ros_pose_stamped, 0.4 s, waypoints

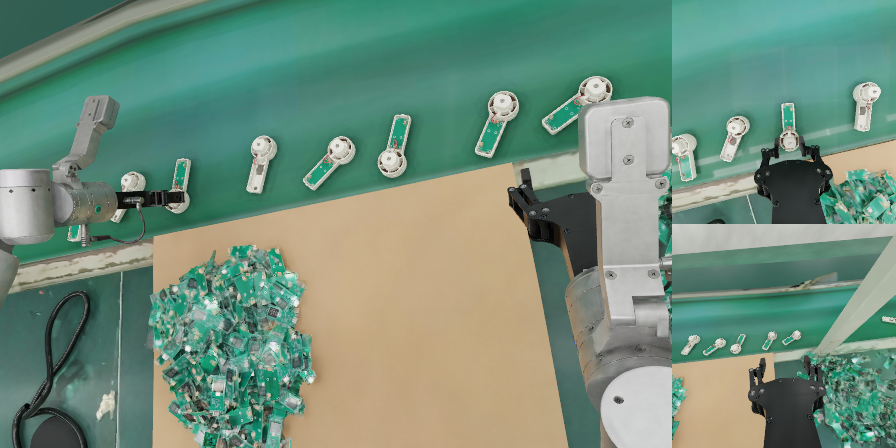R 466 -213 223, 81 15 -57, 16 -99 -3, 71. L 506 391 38, 34 2 -94, 3 -100 -1, 37. Camera 296 -193 707, 23 37 -90, 12 -93 -36
right_pose: {position: {x: 0.4659, y: -0.2133, z: 0.2233}, orientation: {x: -0.883, y: -0.063, z: -0.462, w: 0.051}}
right_gripper: {position: 0.0706}
left_pose: {position: {x: 0.5057, y: 0.3911, z: 0.0381}, orientation: {x: -0.985, y: -0.014, z: -0.173, w: 0.007}}
left_gripper: {position: 0.0366}

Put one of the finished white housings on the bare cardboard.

left_pose: {position: {x: 0.5065, y: 0.3899, z: 0.0381}, orientation: {x: -0.985, y: -0.010, z: -0.172, w: 0.003}}
left_gripper: {position: 0.0000}
